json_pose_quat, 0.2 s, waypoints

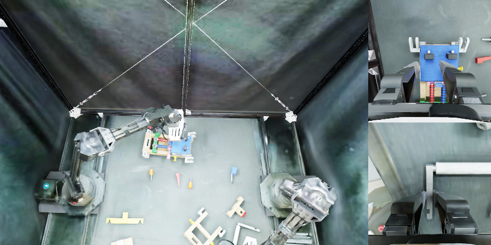R -259 -263 16, 4 2 -100, 96 -29 3, 10. L 254 0 144, -2 -27 -96, -100 9 0, 35. Camera -215 28 1236, 44 -2 -90, 1 -100 3
{"right": {"position": [-0.259, -0.263, 0.016], "rotation": [0.005, 0.803, 0.596, 0.021], "gripper": 0.010}, "left": {"position": [0.254, 0.000, 0.144], "rotation": [0.101, 0.667, -0.732, 0.093], "gripper": 0.035}}

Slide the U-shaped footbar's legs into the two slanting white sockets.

{"right": {"position": [-0.264, -0.258, 0.045], "rotation": [-0.008, 0.803, 0.595, 0.018], "gripper": 0.000}, "left": {"rotation": [0.101, 0.667, -0.732, 0.094], "gripper": 0.036}}
